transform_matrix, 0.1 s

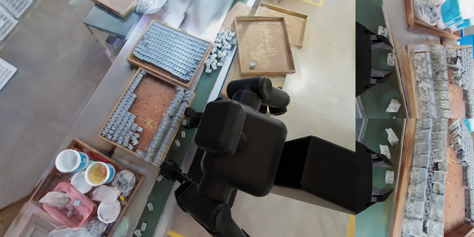R 207 -140 16, 61 14 -78, 16 -99 -5, 62. L 209 168 18, 63 -12 -77, -19 -98 0, 61. Camera 136 148 1101, 11 -25 -96, -91 -40 0
right matrix: 0.779 0.156 0.608 0.207 0.091 -0.987 0.136 -0.140 0.621 -0.050 -0.783 0.016; gripper: 0.062
left matrix: 0.756 -0.186 0.628 0.209 -0.147 -0.982 -0.115 0.168 0.638 -0.005 -0.770 0.018; gripper: 0.061

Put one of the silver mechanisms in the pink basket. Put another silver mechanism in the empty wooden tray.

right matrix: 0.776 0.155 0.612 0.214 0.090 -0.987 0.135 -0.139 0.625 -0.049 -0.779 0.006; gripper: 0.063
left matrix: 0.754 -0.186 0.630 0.217 -0.144 -0.983 -0.117 0.166 0.640 -0.003 -0.768 0.008; gripper: 0.062
